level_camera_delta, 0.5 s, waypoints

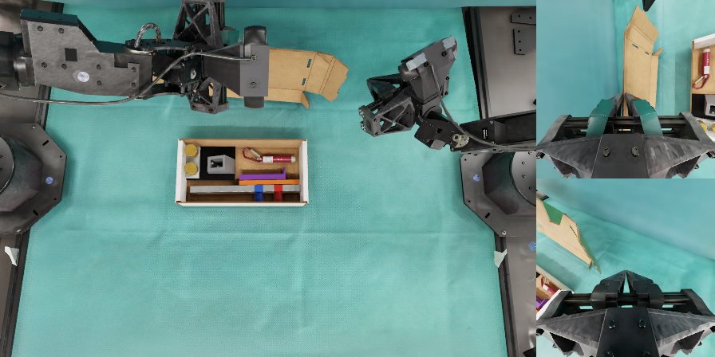R 202 605 298, -42 58 70, 86 0 51, 0. L -37 504 305, 45 70 55, -1 63 -78, 2. Camera 684, 2 98 20, 100 -2 0

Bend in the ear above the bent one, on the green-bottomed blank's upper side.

R503506499501499498500 L501501500500500500498
